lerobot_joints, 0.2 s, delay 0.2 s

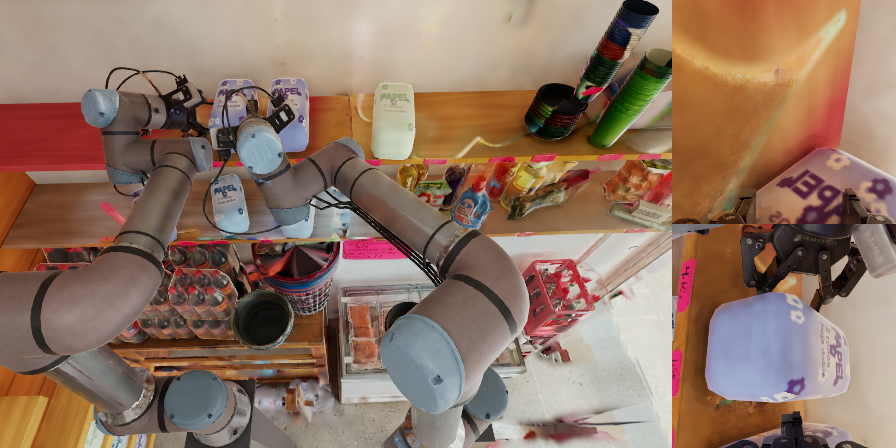R joints 128 -77 85 -156 -109 111, 563 190 485, 83 22 -51, 52 0 85, 0. L joints 92 -83 96 -148 -118 92, 667 325 425, 64 -47 -61, 69 0 72, 62. Camera -160 0 1096, 57 0 -82, -2 -100 -1
{"right_j1.pos": 128.4, "right_j2.pos": -76.9, "right_j3.pos": 85.2, "right_j4.pos": -155.9, "right_j5.pos": -109.5, "right_j6.pos": 110.6, "right_grip.pos": 0, "left_j1.pos": 91.6, "left_j2.pos": -83.3, "left_j3.pos": 96.1, "left_j4.pos": -148.5, "left_j5.pos": -118.4, "left_j6.pos": 91.7, "left_grip.pos": 71}

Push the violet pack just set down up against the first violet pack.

{"right_j1.pos": 125.9, "right_j2.pos": -80.9, "right_j3.pos": 89.6, "right_j4.pos": -156.8, "right_j5.pos": -107.4, "right_j6.pos": 109.1, "right_grip.pos": 0, "left_j1.pos": 87.6, "left_j2.pos": -84.3, "left_j3.pos": 97.5, "left_j4.pos": -150.2, "left_j5.pos": -115.6, "left_j6.pos": 88.7, "left_grip.pos": 70}
